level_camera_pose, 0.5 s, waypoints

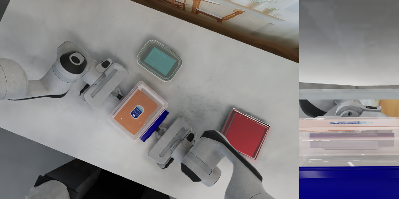R 27 954 -34, -72 31 62, 65 0 76, 0. L -126 947 98, 72 29 -64, 66 0 75, 0. Camera 973, 0 100 9, 100 0 0
R507739242428531562565500576000 L468737274572529436566500575000

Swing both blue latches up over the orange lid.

R507740242428531562565500576000 L470738274572529438565499576000
